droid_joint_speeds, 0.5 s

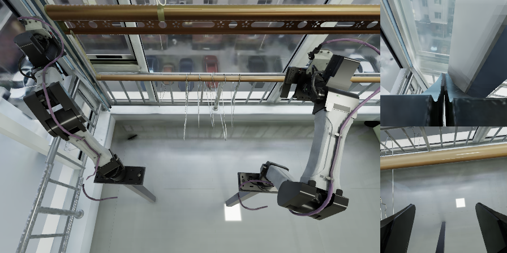R joints -17 59 73 -51 -14 -9, 276 -357 299, 81 0 -58, -2 -100 -2, 87. L joints 38 103 80 18 25 0, 481 589 292, 97 21 -7, 21 -98 3, 0. Camera -184 -8 857, 46 3 -89, 6 -100 0

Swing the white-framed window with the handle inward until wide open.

[0.00, 0.00, 0.00, 0.00, 0.00, 0.00, 0.00, -0.21, 0.27, 0.36, -0.10, 0.05, 0.00, 1.00]
